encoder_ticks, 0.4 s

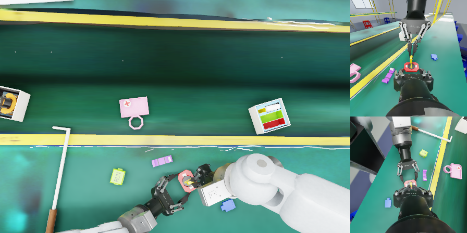R joints 10 44 -76 108 21 -29 -51, 338 -85 73, -11 32 -94, 94 34 0, 7. L joints 23 -45 73 -112 -57 13 -24, 326 -66 16, 39 -66 -64, -86 -51 0, 68. Camera 430 12 868, 13 -6 -99, 0 -100 6
2167,2545,1183,3273,2285,1713,1470,7,2310,1541,2874,772,1404,2197,1776,68

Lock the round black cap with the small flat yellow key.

2249,2480,1198,3185,2289,1829,1357,0,2311,1545,2873,776,1403,2192,1776,83
